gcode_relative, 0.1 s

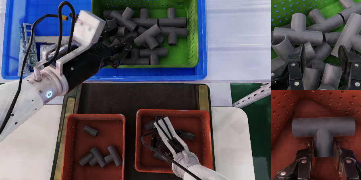R 530 -10 61, 44 30 -85, 51 -86 -5, 23. L 741 99 384, 72 -44 -53, -52 -85 -1, 42. Camera 455 18 896, 26 8 -96, 6 -100 -6

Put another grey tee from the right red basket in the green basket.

T1 G91 G1 X-0.1 Y0.1 Z-0.4 A0.0 B0.0 C0.0 S0.0
T2 G91 G1 X0.1 Y0.4 Z-0.2 A0.0 B0.0 C0.0 S42.6
